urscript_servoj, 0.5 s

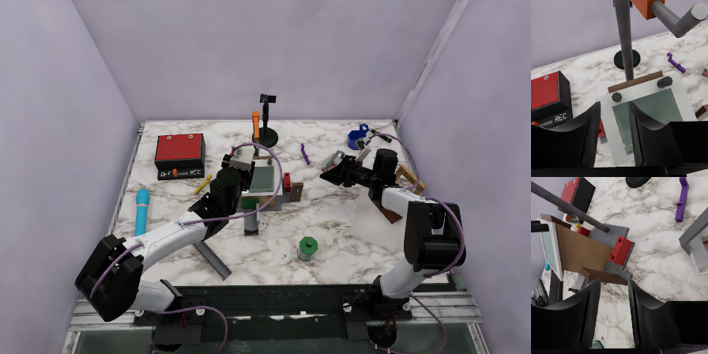R joints -4 95 47 20 -50 21, 400 -190 136, 62 73 -30, 42 -63 -65, 34. L joints -41 78 46 24 -29 3, 374 95 234, 97 -20 -13, -22 -97 -13, 33. Camera -158 45 954, 56 -2 -83, -2 -100 2
servoj([-0.0657, 1.6540, 0.8241, 0.3493, -0.8688, 0.3709]) # right
rq_move(157) # right
servoj([-0.7181, 1.3674, 0.8056, 0.4180, -0.5045, 0.0500]) # left
rq_move(158) # left

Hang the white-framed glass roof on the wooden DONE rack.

servoj([-0.0050, 1.8456, 1.0757, 0.2483, -1.1610, 0.4697]) # right
rq_move(166) # right
servoj([-0.7203, 1.3699, 0.8334, 0.4398, -0.5175, 0.0568]) # left
rq_move(157) # left
